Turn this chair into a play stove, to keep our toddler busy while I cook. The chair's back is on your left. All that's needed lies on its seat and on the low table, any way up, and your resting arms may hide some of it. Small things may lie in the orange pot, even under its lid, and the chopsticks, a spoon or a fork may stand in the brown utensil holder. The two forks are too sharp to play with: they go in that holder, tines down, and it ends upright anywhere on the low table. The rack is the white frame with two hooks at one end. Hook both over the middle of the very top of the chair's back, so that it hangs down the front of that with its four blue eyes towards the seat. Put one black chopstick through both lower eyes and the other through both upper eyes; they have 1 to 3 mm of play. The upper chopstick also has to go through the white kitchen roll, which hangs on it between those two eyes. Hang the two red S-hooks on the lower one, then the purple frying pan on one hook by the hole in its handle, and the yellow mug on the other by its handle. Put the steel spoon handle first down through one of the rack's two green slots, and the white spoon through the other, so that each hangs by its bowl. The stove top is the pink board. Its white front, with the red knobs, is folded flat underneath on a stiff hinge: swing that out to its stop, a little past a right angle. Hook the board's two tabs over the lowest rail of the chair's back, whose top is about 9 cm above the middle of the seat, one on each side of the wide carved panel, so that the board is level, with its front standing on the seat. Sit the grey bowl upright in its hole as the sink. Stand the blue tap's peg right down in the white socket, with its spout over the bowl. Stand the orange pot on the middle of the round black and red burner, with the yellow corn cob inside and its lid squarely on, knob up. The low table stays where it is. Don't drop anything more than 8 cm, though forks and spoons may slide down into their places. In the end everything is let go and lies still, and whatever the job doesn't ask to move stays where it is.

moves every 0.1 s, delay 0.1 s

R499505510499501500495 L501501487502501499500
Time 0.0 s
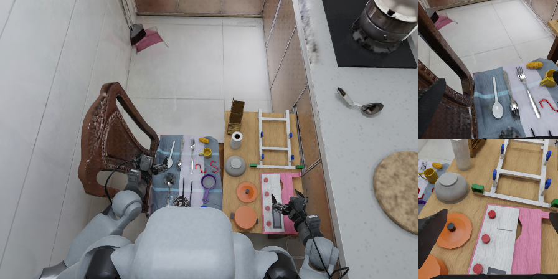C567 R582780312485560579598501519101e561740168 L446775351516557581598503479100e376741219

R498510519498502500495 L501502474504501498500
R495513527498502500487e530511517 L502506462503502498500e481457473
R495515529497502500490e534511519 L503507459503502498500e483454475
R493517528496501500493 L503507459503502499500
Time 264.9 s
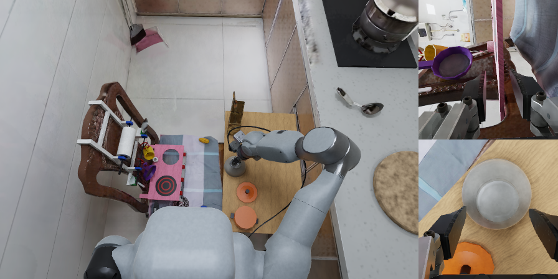C567 R540815355492599508574501567068e586666311 L439832309495500600500600500024e412756196

R502512504 L501501492
R501512503 L500500498
R499510501
R499504501500500500460
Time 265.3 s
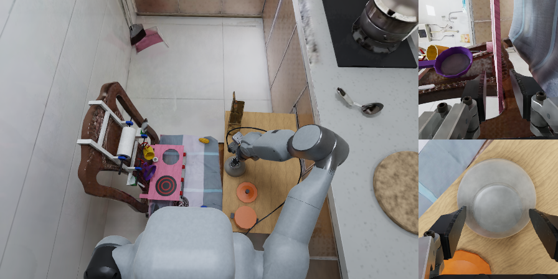C567 R540820356492599507573501568068e581668314 L439833306495500600500600500024e411755195

R500500503501500500460e493497502
R500499503501500500460e493497502
R500500501500499499460
R500500501500499499460
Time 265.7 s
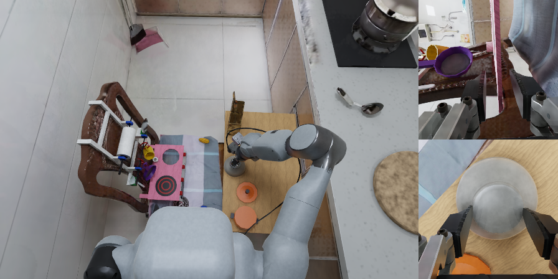C567 R540821356492599507574501568055e580668315 L439833306495500600500600500024e411755195

R500499501500500500460
R500495501
R500492501
R500491501
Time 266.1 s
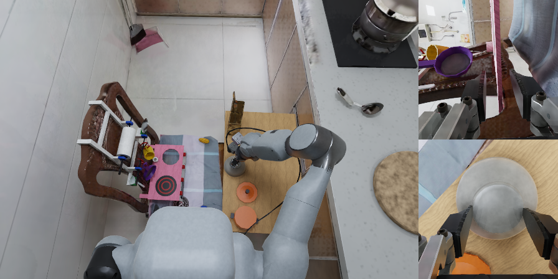C567 R540820356492599507573501568055e580667315 L439833306495500600500600500024e411755195

R499494501
R499495500
R499494500e493492501
R499493501e493490500
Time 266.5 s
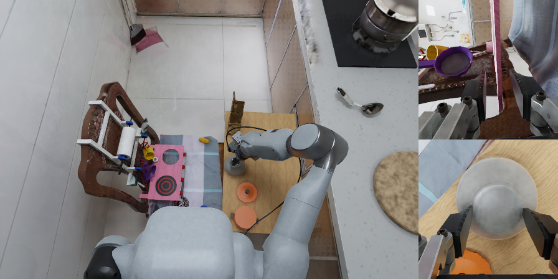C567 R540818356492599507574501568055e580665314 L439833306495500600500600500024e411755195

R500492501
R499495501
R499497500
hold
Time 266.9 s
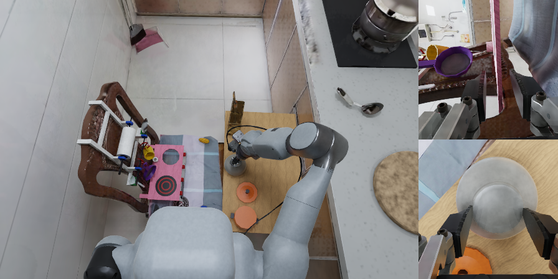C567 R540816356492599507574501568055e579663314 L439833306495500600500600500024e411755195

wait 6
R494496498498501503490 L500489500500501499500
R488491495495502507490 L500479500500502498500
R485486496494503510490 L503469501500504497505
R483483498494504512490 L506463502500505496505
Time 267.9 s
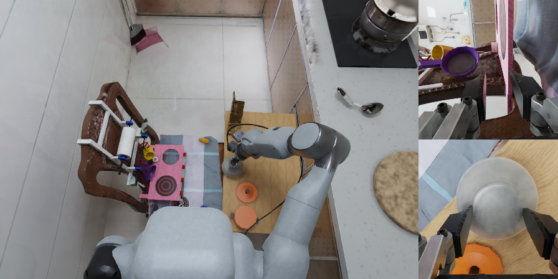C567 R536814353486599502574509566055e580662313 L439828306497500600501600500025e407751193

R484485499495503511490 L506464502500505496500
R485486498495503510490e501496498 L513467503500506495500
R484485497494504511490e500495498 L519468506500508493500
R487486497495503510490 L521469506501508493500
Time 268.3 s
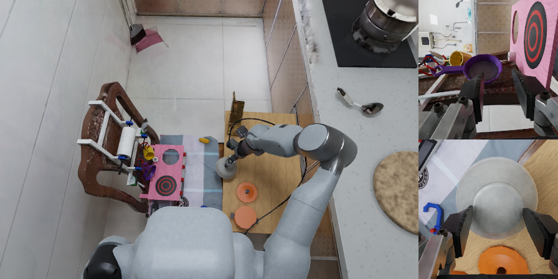C567 R529808350470595493574528561055e583662311 L443815307505501600507600499029e398744191

R487486498495503510490 L521470506501509493500
R485485496494504510490 L524471506500510492500
R484486497494504510490 L522472507500509493500
R484487496494504511490e500502501 L523472507500509492500
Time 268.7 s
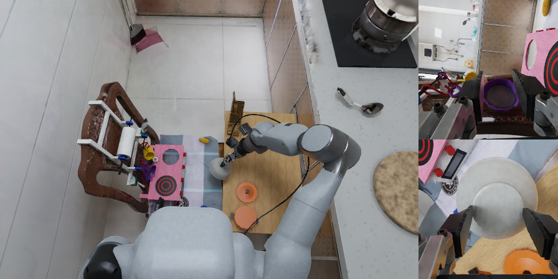C567 R523802348456589487572543555055e585662310 L451804309518499598517599498029e390739193

R483486496494504511490e499502501 L524471507500510492500e480491514
R487489495494503509490 L522472507500509493500e481492515
R485487495494503511490 L523471507500509493500
R484486495494504512490 L524469507500510492500
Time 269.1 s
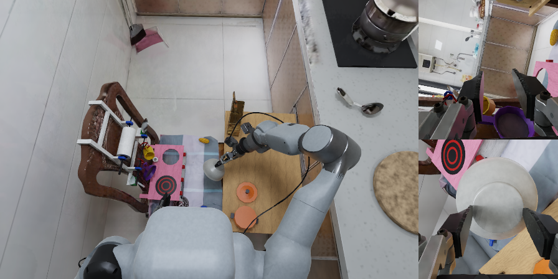C567 R516797345442580481566559546055e586663310 L460793312530498595526596494029e383735197

R485487496494504510490e499504502 L522471507501509493500
R481484494493504512490e497506503 L519475507501508494500
R479482492492504514490 L518478506500507494500
R478481491491505516490 L511485505500504497500
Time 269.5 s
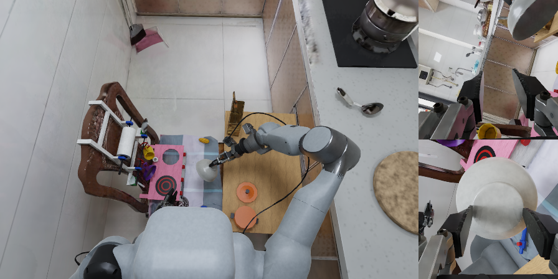C567 R508790342429566477557574536055e587666311 L468784314541494591534593490029e379734201

R477480491490505516490 L504493502
R476480492490505516490
R475480492491505516490e500516504
R476480491491505516490e499516504
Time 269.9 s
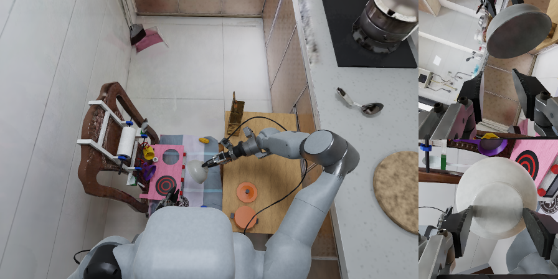C567 R498781338414544475540589521055e590673311 L470781315543493590536593490029e378733203

R478483490491504514490
R485489492494502510490
R487490494495502508490
R488489496495503508490
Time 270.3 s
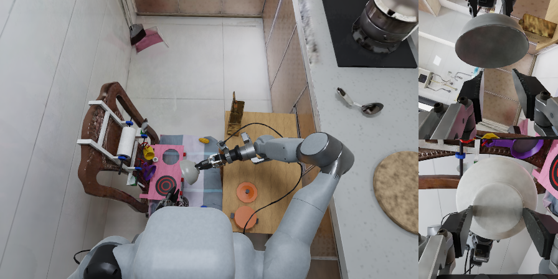C567 R491775334407526475525596509055e589678312 L470781315543493590536593490029e378733203

R488489495495503508490e496508503
R490492495496502507490e495506504
R493496495497500504490
R495497496498501504490
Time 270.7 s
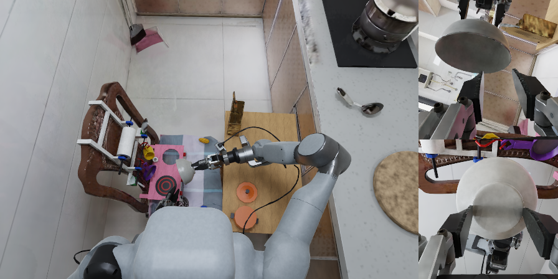C567 R487771333404515477515599503055e589681313 L470781315543493590536593490029e378733203

R495496498498501504490
R494495498498501503490
R494495499498501503490
R494495498498501504490
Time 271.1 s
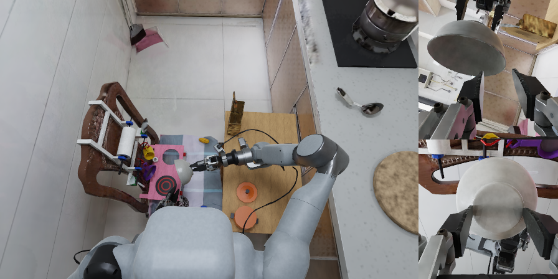C567 R485769332403511478511599500055e589683313 L470781315543493590536593490029e378733203

R495496498498501503490
R497498499
R498498500
hold
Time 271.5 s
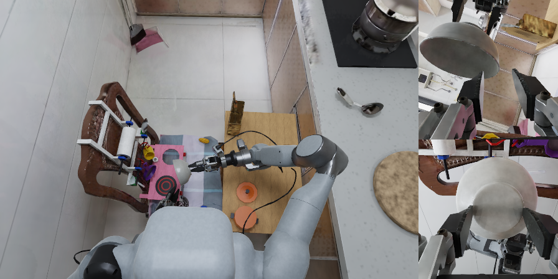C567 R483768331403507478508600497055e589684313 L470781315543493590536593490029e378734203

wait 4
L506500510500499500500
L510500519500498500500
L508497515
L506498512500498499500
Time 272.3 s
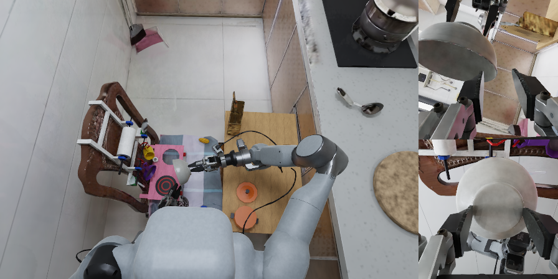C567 R483768331403507479508600497055e589684313 L472781319542494591536593490029e380737203

L507499513
L507498513
L506498511
L504499507
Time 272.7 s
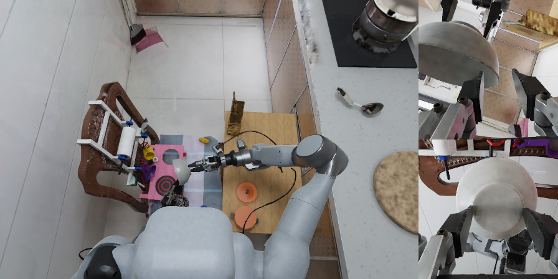C567 R483768331403507479508600497055e589684313 L474781324541494591536593490029e383740204

L503499506
L503500506
L503500507
L503500507
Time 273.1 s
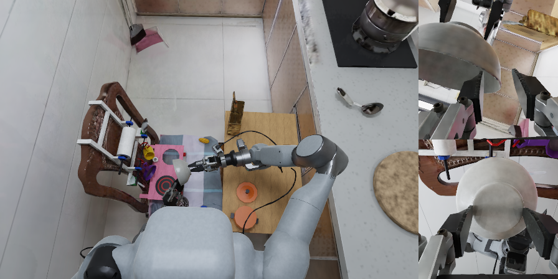C567 R483768331403507479508600497055e589684313 L475780326541494591536593490029e384742205

L503500506
L502500503500500500471
L501501501500500500471
L501501500500500500481
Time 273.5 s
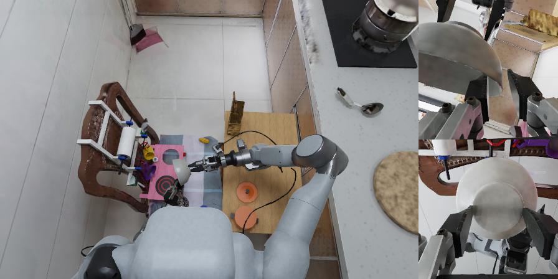C567 R483768331403507479508600497055e589684313 L476780328541494591536593490013e384744206

L500500500500499500494
L500500500500499500494
L500500500501500500494
hold
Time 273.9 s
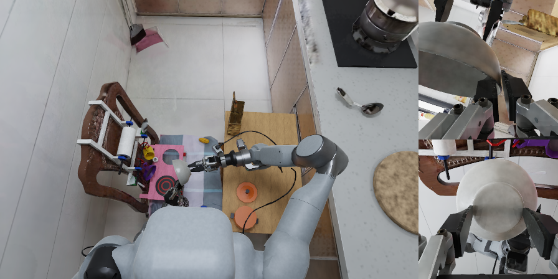C567 R483768331403507479508600498055e589684313 L476780328540494591536593490007e385744206

hold
hold
hold
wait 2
R500500500500500501522
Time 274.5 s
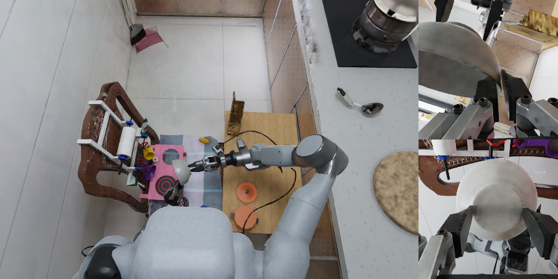C567 R483768331403507479508600498055e589684313 L476780328541493591536593490007e385744206

R500500500500500501522
R500501500500500500519
R500501500501500499507
hold
